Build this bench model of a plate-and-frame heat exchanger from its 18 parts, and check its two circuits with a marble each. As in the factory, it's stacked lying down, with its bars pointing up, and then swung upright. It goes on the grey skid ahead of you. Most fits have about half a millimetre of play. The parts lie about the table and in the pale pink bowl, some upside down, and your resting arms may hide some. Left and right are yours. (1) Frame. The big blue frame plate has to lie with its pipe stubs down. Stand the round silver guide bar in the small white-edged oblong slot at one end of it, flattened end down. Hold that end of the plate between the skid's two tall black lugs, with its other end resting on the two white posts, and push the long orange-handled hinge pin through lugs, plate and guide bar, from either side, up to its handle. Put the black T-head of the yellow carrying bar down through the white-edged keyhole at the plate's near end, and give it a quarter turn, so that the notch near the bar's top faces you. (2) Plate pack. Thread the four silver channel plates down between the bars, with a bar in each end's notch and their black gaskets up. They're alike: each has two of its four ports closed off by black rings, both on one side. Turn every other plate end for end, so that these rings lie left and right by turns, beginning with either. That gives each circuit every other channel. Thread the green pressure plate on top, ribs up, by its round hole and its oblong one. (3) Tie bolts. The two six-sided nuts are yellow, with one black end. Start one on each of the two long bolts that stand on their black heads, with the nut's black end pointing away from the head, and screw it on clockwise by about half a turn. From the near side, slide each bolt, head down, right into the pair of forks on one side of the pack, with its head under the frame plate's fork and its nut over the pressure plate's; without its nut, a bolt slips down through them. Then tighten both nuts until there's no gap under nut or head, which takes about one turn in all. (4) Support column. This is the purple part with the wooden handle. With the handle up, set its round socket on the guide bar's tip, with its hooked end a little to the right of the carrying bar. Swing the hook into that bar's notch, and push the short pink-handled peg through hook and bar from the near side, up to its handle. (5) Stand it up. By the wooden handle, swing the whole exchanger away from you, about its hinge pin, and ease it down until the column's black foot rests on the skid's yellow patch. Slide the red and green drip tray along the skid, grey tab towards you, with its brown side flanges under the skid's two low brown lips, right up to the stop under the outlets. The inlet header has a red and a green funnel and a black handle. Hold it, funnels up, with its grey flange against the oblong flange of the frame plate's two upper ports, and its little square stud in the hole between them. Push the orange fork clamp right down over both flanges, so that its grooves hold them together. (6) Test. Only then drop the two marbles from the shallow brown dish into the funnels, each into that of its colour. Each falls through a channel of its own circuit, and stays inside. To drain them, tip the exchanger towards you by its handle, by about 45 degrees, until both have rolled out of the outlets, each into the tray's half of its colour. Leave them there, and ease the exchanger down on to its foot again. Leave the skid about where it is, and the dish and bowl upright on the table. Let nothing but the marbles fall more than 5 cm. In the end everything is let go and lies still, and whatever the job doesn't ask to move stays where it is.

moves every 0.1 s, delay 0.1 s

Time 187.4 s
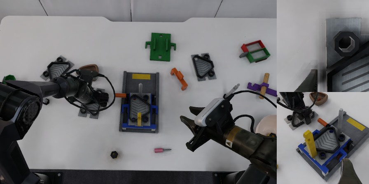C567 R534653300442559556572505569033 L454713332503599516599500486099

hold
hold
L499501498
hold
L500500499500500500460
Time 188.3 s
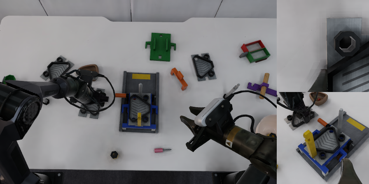C567 R534653300442559556572505569033 L453713331503599516599500486079

L500500500500500500460
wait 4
L501489500
L501478499
L502466500501500500490
L504457501503500499490
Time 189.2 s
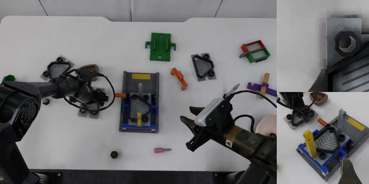C567 R534653300442559556572505569033 L453709331502599516599500486079

L509447504508501497490
L514438506512501495490
L519432503514501494490
L521431498514500494490
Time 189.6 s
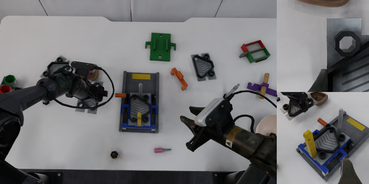C567 R534653300442559556572505569033 L456691332506596526599498486079

L525433493513500494490
L527434491513500493490
L533437489512499493490
L538439488511498493490
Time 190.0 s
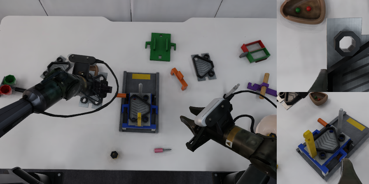C567 R534653300442559556572505569033 L464672329512591539599493486079

L542454489507497496490
L543467490505496498490
L541477491503496499490
L541490492502495501490
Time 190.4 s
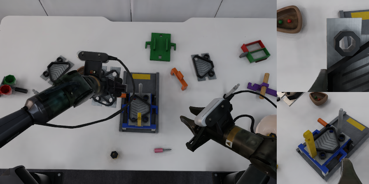C567 R534653300442559556572505569033 L478661326513588545599491488079

L541499493501495503490
L538503494501495504490
L528501496501496503490
L522499496501497503490
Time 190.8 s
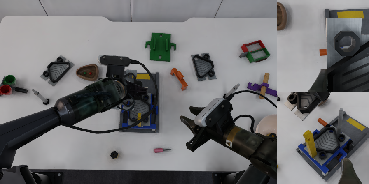C567 R534653300442559556572505569033 L490663323507589545600496493079

L519498496502497502490
L519498495502497502490
L517498495503497501490
L514497496502498501490
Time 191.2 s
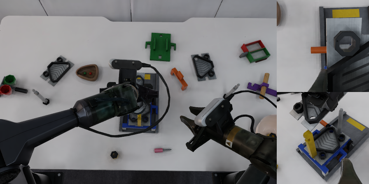C567 R534653300442559556572505569033 L496665322503589546600498496079

L511496497
L510496498502499501490
L510496498
L510496498502499501490
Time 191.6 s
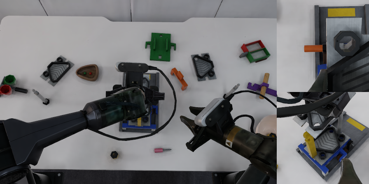C567 R534653300442559556572505569033 L499666321502588547600499497079

L509495498502499501490
L506495499
L503496499
L501496499
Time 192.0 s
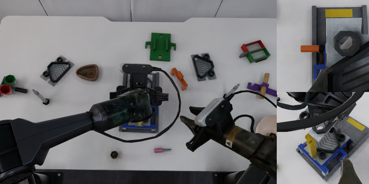C567 R534653300442559556572505569033 L501665321502588548600499498079

L502496499
L502496499
L502496499
L501496500
